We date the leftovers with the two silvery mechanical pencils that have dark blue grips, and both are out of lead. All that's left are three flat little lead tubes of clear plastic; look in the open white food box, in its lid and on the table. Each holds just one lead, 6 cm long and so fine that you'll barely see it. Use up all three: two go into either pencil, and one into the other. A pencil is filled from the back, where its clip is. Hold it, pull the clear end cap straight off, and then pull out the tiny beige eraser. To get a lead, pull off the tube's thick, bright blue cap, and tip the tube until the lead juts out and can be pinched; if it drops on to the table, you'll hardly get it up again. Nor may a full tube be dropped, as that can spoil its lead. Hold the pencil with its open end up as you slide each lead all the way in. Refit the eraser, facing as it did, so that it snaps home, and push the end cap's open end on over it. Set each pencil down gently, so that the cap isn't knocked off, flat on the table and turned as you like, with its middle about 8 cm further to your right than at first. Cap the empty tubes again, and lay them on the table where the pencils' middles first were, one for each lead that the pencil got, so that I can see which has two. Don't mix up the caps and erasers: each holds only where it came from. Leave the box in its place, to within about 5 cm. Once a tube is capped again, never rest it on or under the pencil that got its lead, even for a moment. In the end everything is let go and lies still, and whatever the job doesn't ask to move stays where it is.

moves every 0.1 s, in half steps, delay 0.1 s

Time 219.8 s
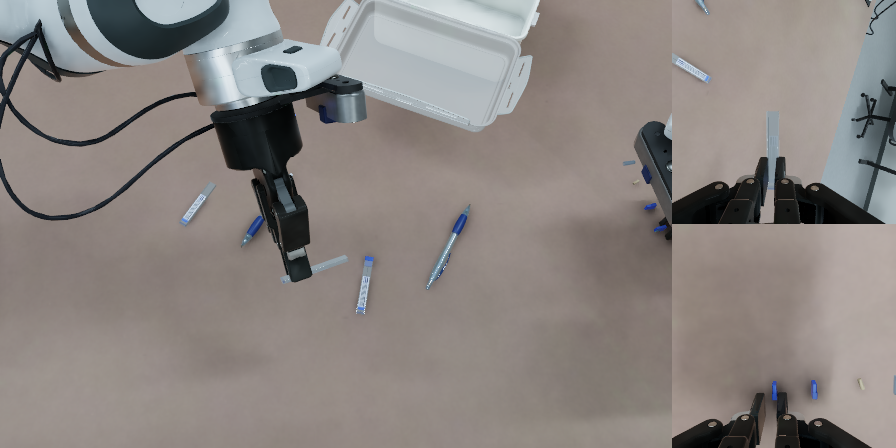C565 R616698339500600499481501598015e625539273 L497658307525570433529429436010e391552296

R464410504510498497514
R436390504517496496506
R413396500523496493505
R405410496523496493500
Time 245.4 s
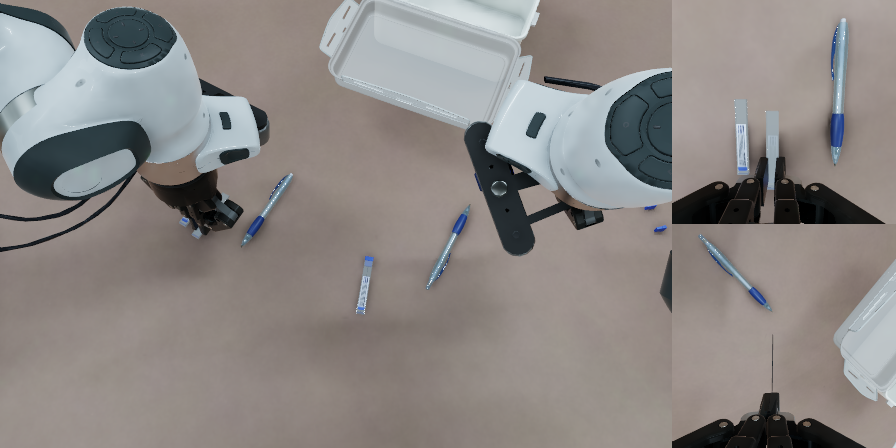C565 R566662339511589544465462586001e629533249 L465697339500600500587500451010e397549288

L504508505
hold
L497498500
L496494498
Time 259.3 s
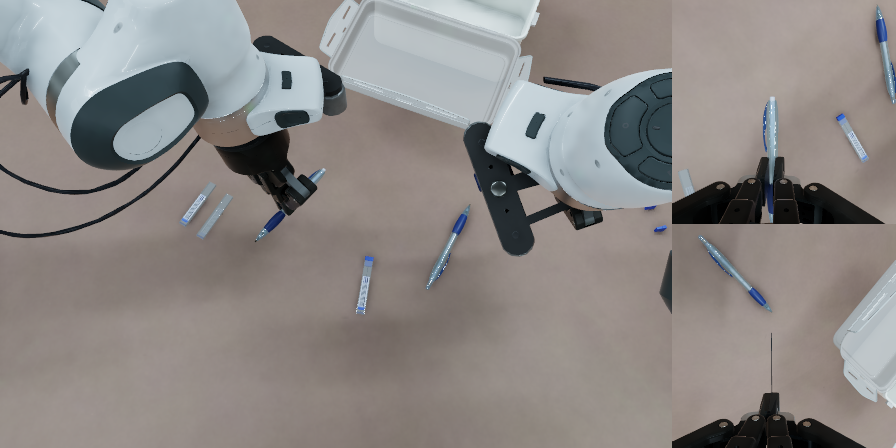C565 R565662339511589544465462586001e629534249 L493681338525597493570477432008e395550291

L499474452501528460500
R489488493505496493500 L503478451501528460500
R478476487511492488500 L508484451499528459500
R459456477520486480500 L514488452496528459500
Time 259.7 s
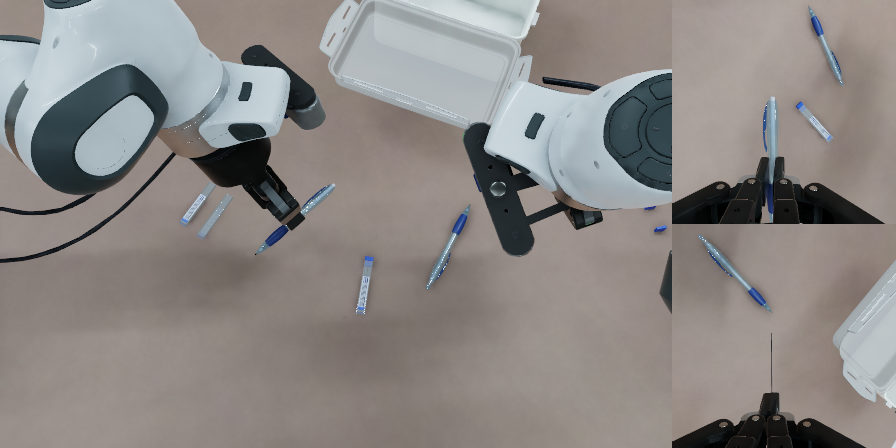C565 R565661339512589545464462585001e628534248 L495677331542590487551465422008e385550295

R445440465529482476500 L518490450495528457500
R456448469523486481500 L514494464494518465500
R455440468527484480500 L517492465494518465500
R457434471529482478500 L519490460494520465500
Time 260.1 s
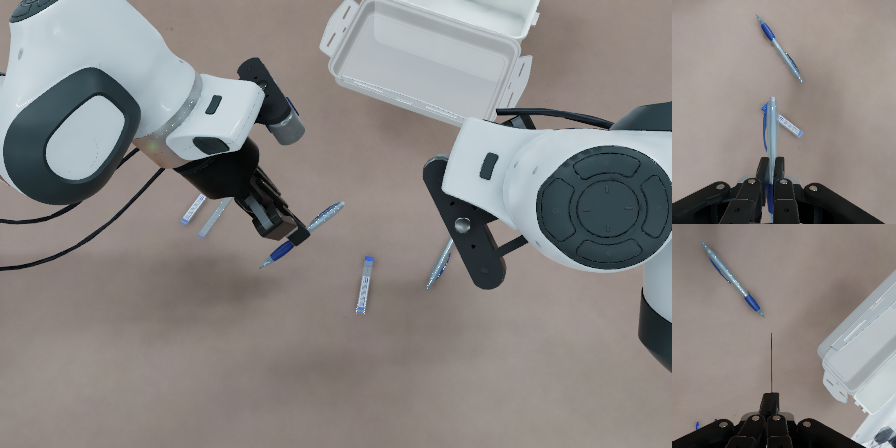C565 R557656336517582555453457577001e627534247 L497675325554581479532457416008e375555303

R469442476524486482500 L516490463497516471500
R461438470527484480500 L515488459497518469500
R460432468529480476500 L515486456497522466500
R470442473524484479500 L511488460497518471500
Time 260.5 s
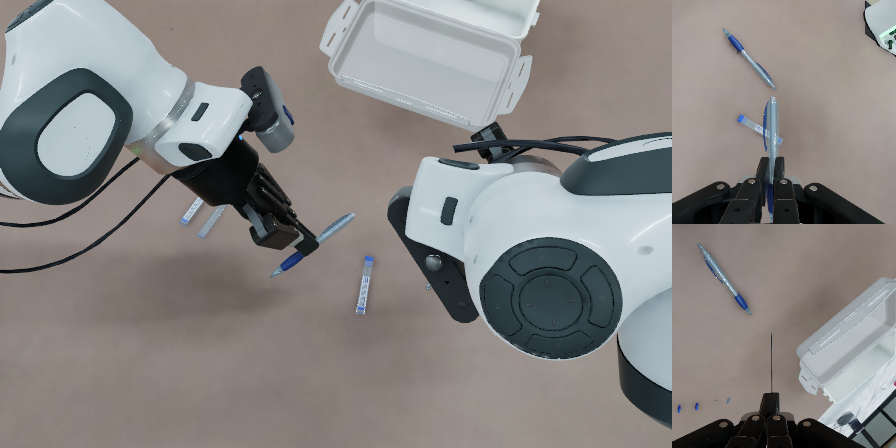C565 R551648333519572567442453567001e626534244 L500674321562573472517452414008e368564310

R460442468526484478500 L514484457496520467500
R456438469528482477500 L514482452494522465500
R465452474523486481500 L511482457494518471500
R450480469518488485500 L512480456494520471500
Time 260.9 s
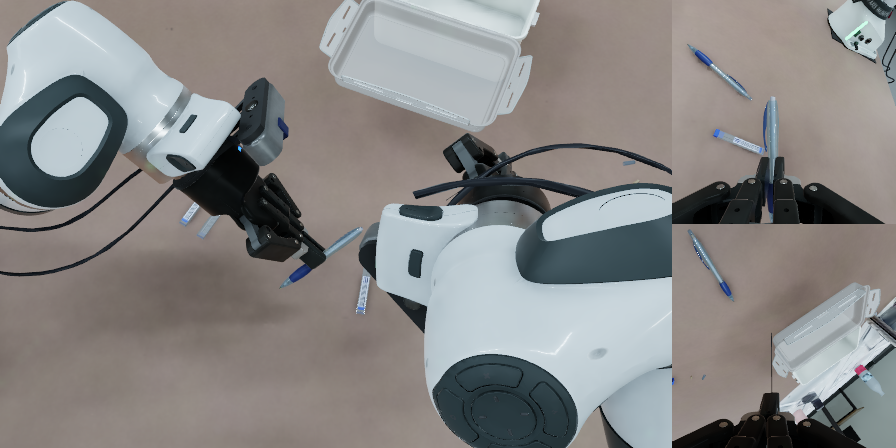C565 R545639329520560578432452555001e624534243 L502673317568564464501451413008e361574316

R442508468514490486500 L514478457496522470500
R440522469512492487500 L513478460496522470500
R443538472507494489500 L510480471495514478500
R449544477504498492500 L506482479496508485500
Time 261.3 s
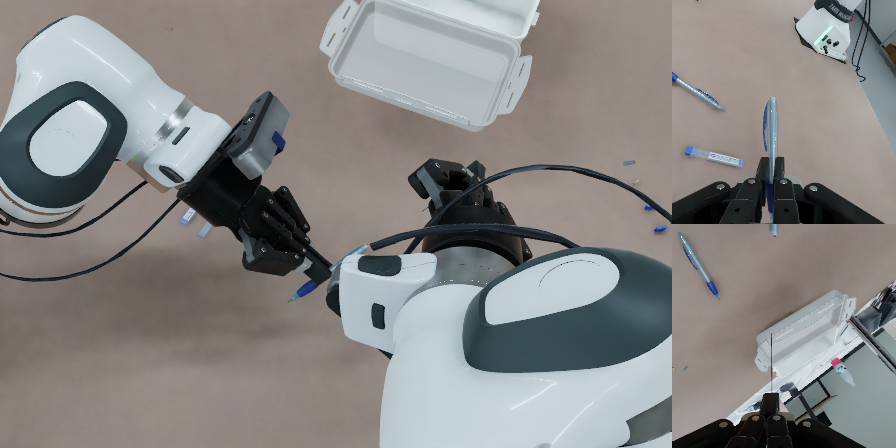C565 R537638324518552584426451546001e620535245 L504672312572555456485451414008e356584320

R460542484 L500484484496504493500
R470534486 L498486486
R476528487 L494486487
R481520487 L494488487
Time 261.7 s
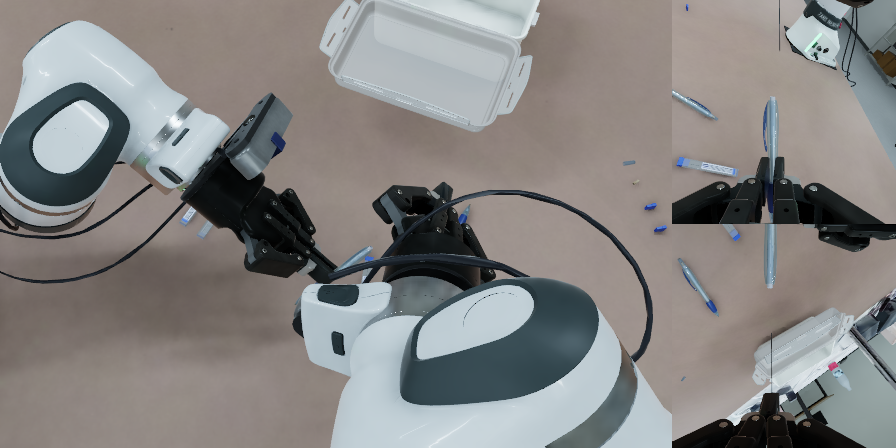C565 R531644323519551584425452546001e612537251 L505671312573551454482450415008e355588321

R490510488 L493492488
R491508486 L492496491
R491508486 L492500491
R491510486 L494502492
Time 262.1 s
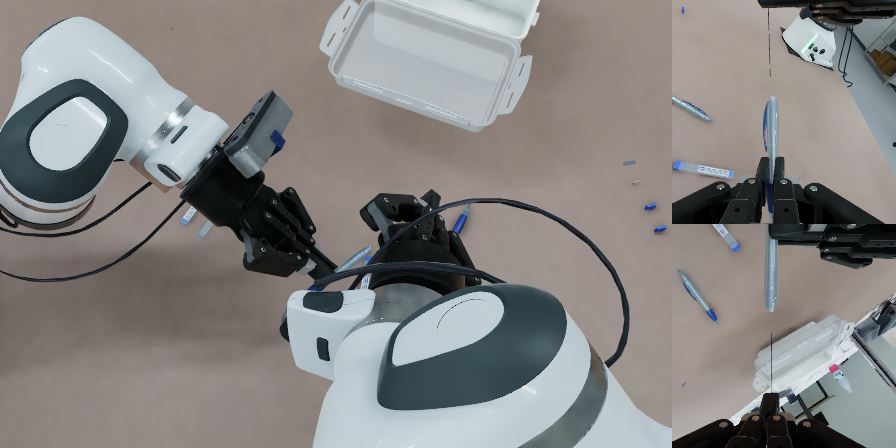C565 R529646322519551584425452546001e609538254 L505670311573550454481450416008e354588321

R488514486 L495502494
R493510488
R495508488
R498504491
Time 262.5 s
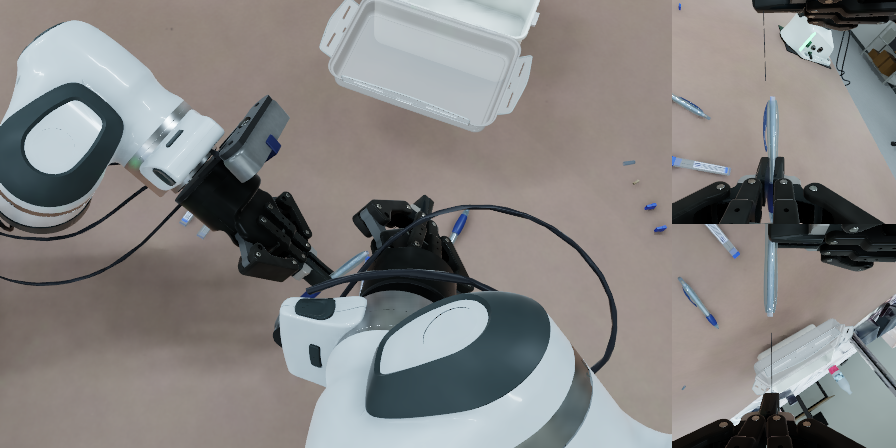C565 R527648321519551584425452546001e608539255 L504670310573550453480450416008e354588321

R501500492 L503500503
R501498492 L503500503
R502498490 L503500503
R501498492 L503500503
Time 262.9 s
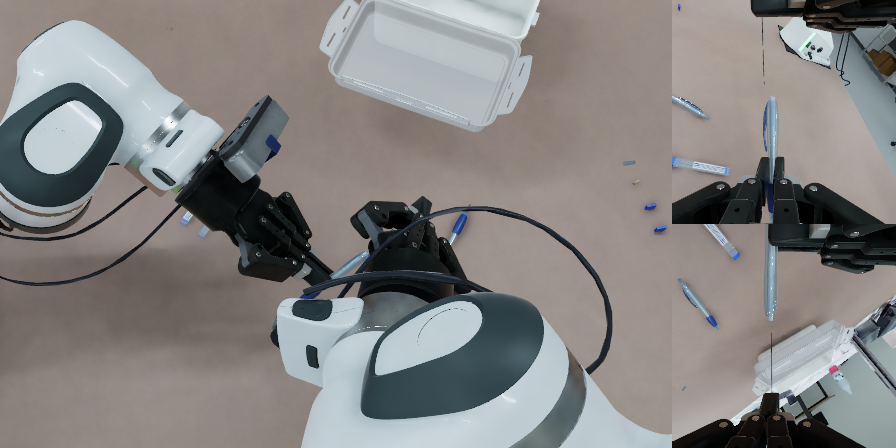C565 R527648321519551584425452546001e607539255 L504670310573550453480450416008e353588321

R502500493 L503500503
hold
hold
hold
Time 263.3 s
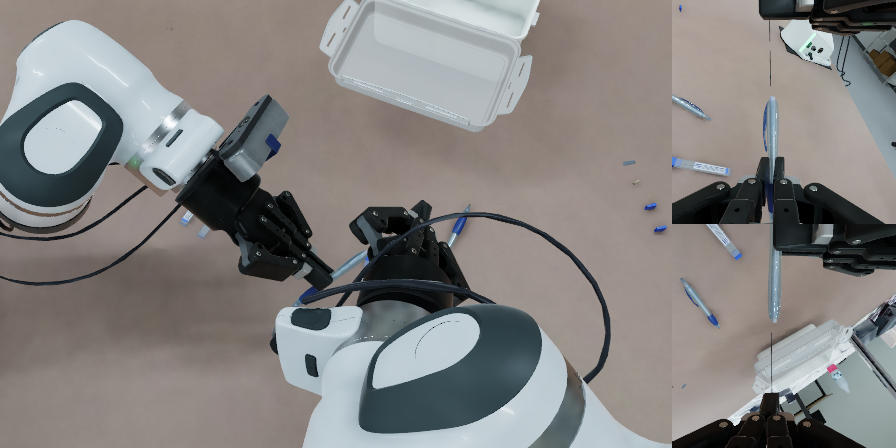C565 R527648320519550584424453545001e607539255 L504670310573550453481450416008e353588321

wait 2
R500500500
hold
R497500500500502503500
hold
R496500498
R493500498
R493500498
R495500497
R496502498
R497502497
R497500497
hold
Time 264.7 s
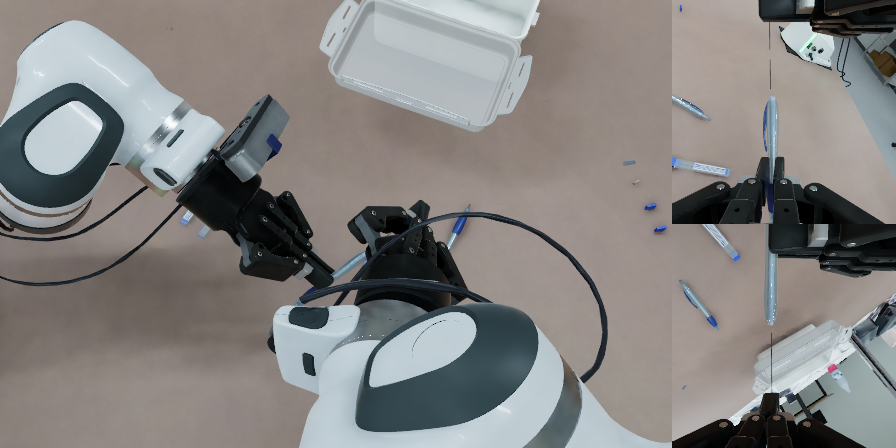C565 R526648320519550584425452545001e607539255 L505670310573550453481450416008e354588321

hold
R502500496501502502500
R505502496
R505502496
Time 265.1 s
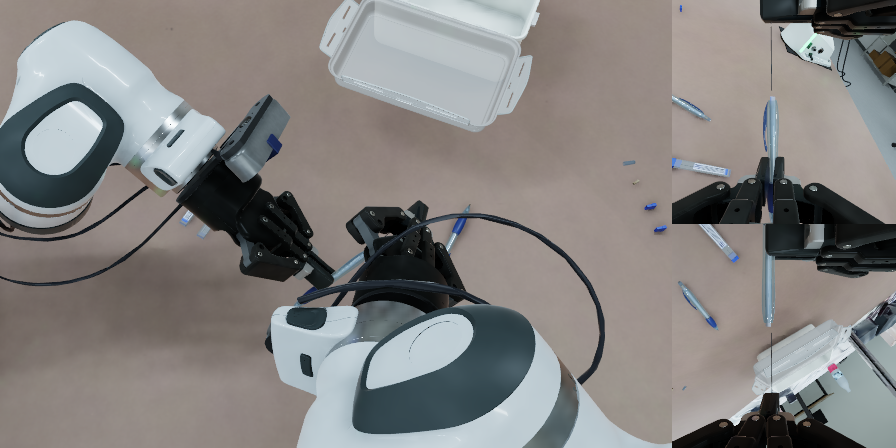C565 R526647320519550584425451546001e606540256 L505670310573550453481450416008e354588321

R503502497
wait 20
R500500500
R498500501
R498502501
hold
hold
hold
hold
hold
hold
hold
R498504501
R497504500
R497504500
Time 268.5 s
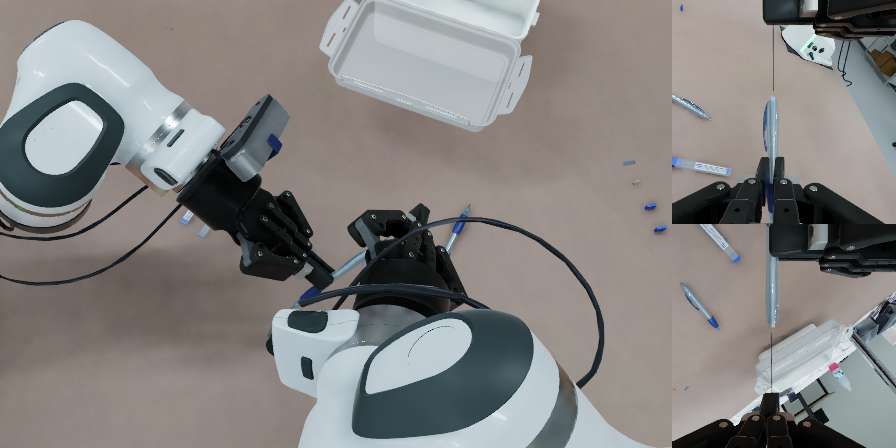C565 R526648319520550584426451546001e606540256 L505670310573550454481450416008e354588321

hold
R496500501
R496498501
R496496501
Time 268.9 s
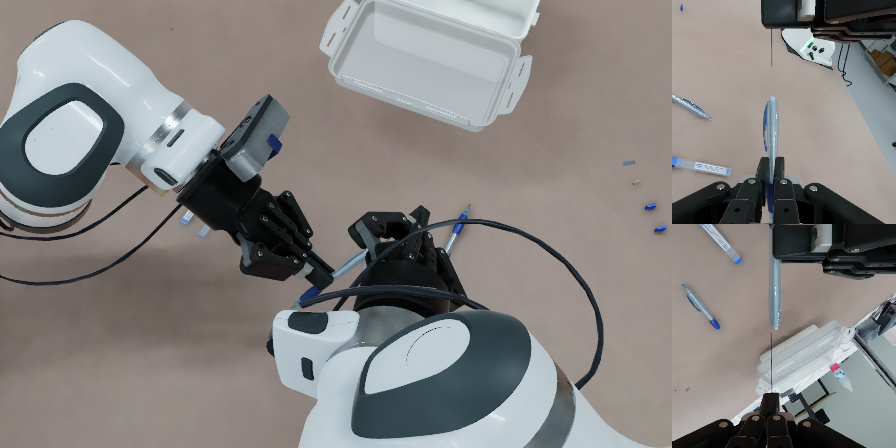C565 R526649319520550584426451546001e606540256 L505670310573550454481450416008e354588321

R496496501
R496496501
R496496501
R496496501
R496496501
R497498503
hold
hold
hold
R498500501
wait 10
R498500501
hold
hold
hold
hold
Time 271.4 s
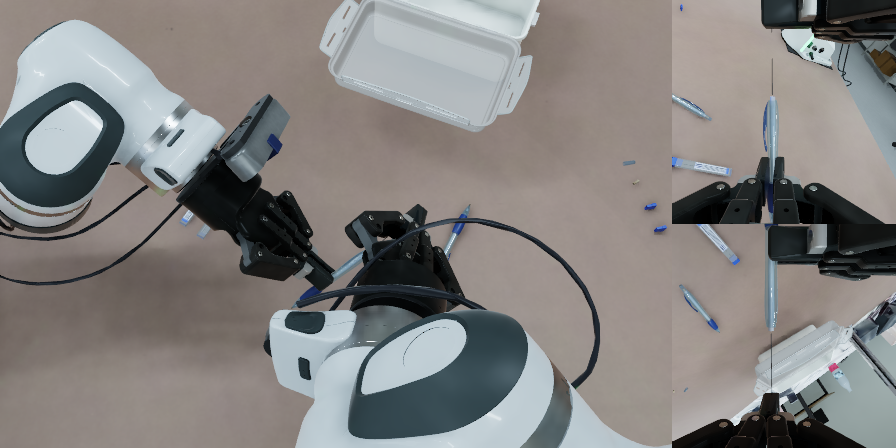C565 R526649319520550584426451546001e605540256 L505670310573550454481450416008e354588321

hold
R500500500
R497502500
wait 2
R499502498
R499502498
R499502498
R499502498
R499504498
R499504498
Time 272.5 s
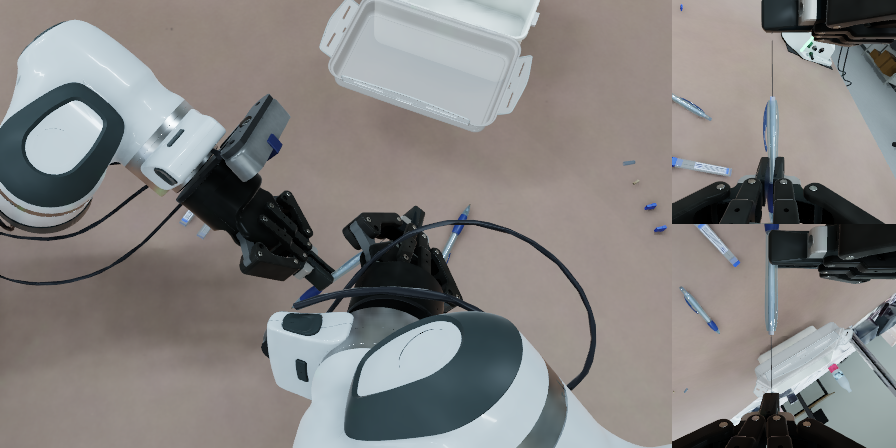C565 R525649319520550584426451546001e605540257 L505670310573550454481450416008e354588321

hold
hold
hold
hold
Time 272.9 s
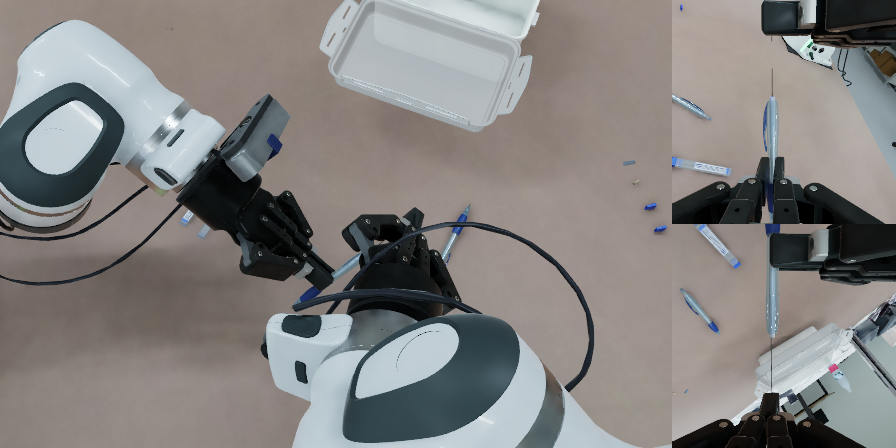C565 R525650319520550584426451546001e604541257 L505670310573550454481450416008e354588321

hold
R498500501
R497502500500502503500
R497502500
R496504498
R496504498
R496506498
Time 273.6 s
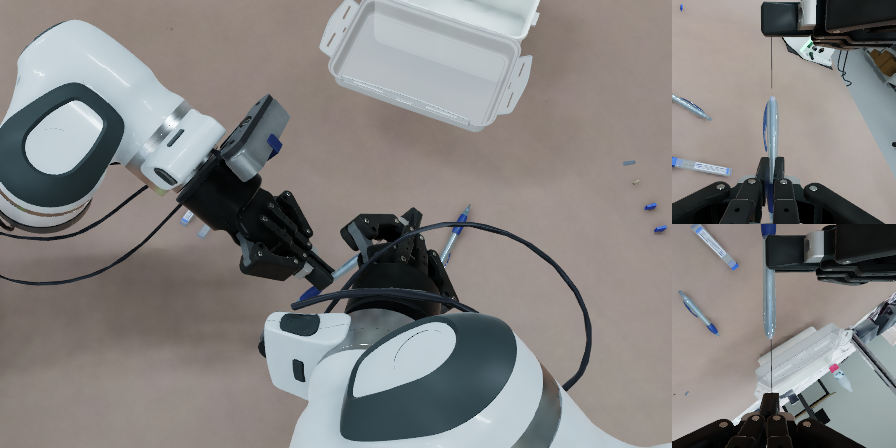C565 R525650319520550584427450546001e604541257 L505670310573550454481450416008e354588321

R496506498
R496506498
R496504498
R496504498
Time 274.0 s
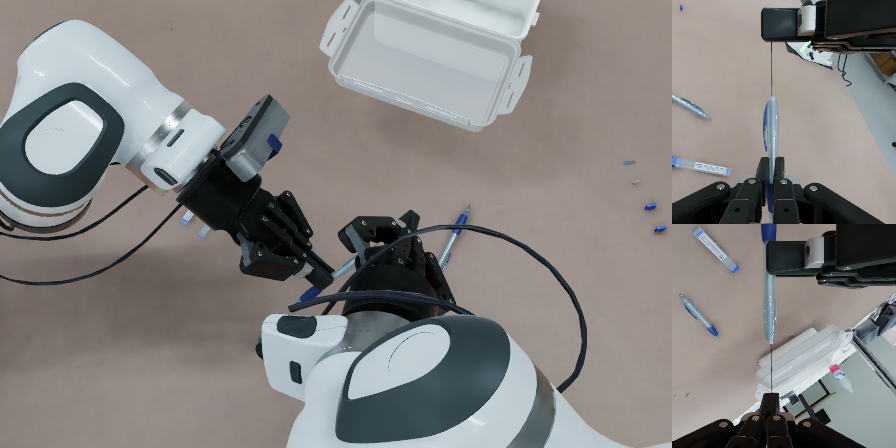C565 R524650319520550584427450547001e603541258 L505670310573550454481450416008e354588321

R496504498
R496504498
R496506498
R495506497
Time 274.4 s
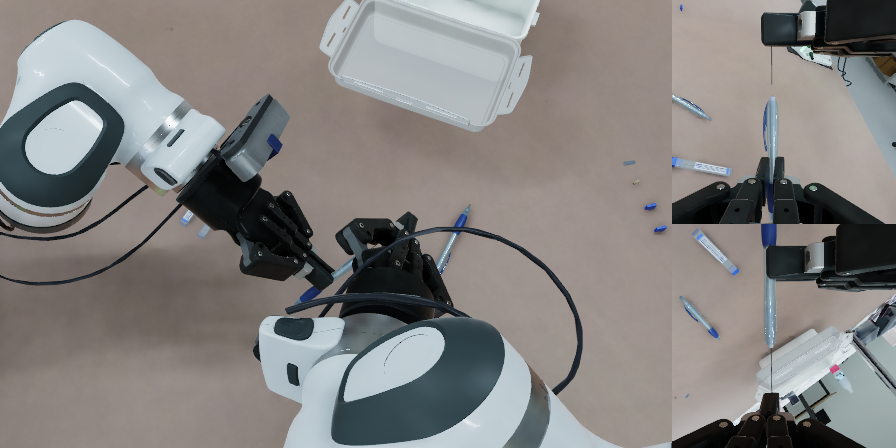C565 R524651319520550584427450547001e603542258 L505670310573550454481450416008e354588321

R492510496
R488512495
R486514496
R484518493
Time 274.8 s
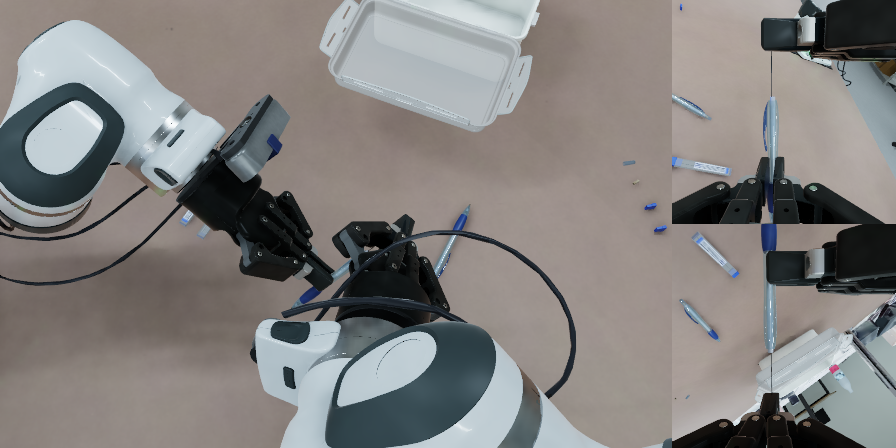C565 R523652318520550585427450546001e601542259 L504670310573551453481450416008e354588321

R481520493
R478522490 L503496500
R477524488 L504494502
R476528487 L504494502
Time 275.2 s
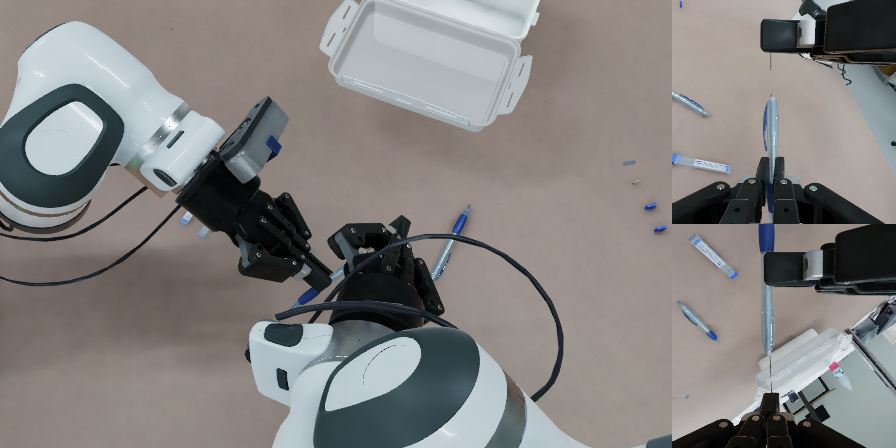C565 R522653318521548585427450546001e599544260 L504671310572551453481449416008e354588321

R473530486 L504494502
R477526488
R485516494
R493508498 L499504498
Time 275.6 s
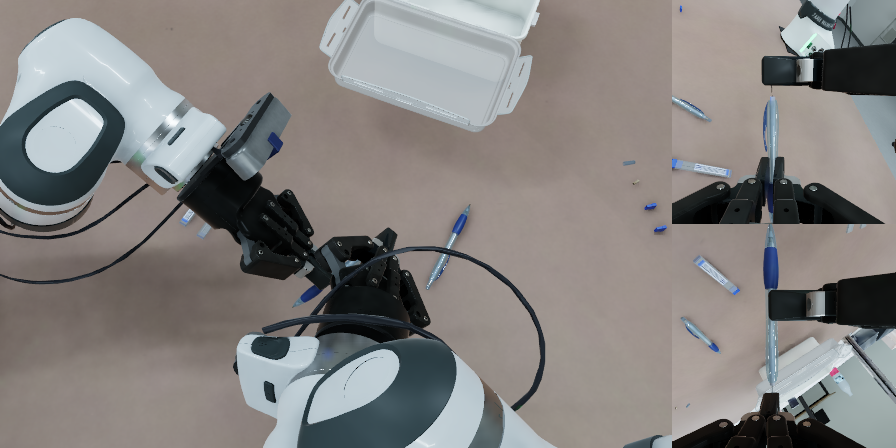C565 R519656316520550585427450546001e597545261 L505670310573550453481450416008e354588321

L499504498
L499504498
L499504498
L499504498
L499504498
L499504498
L499504498
hold
